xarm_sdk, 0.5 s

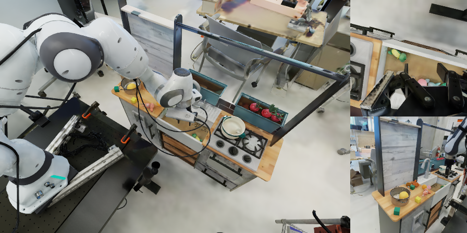R 557 -295 93, -7 -14 -99, -29 95 -12, 61. Camera 134 -515 926, 44 29 -85, 56 -83 0
arm.set_servo_cartesian([556.9, -295.1, 93.1, -173.1, -6.1, -163.9])
arm.set_gripper_position(587)

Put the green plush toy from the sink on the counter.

arm.set_servo_cartesian([593.0, -332.6, 43.4, -174.1, -7.3, -158.1])
arm.set_gripper_position(589)
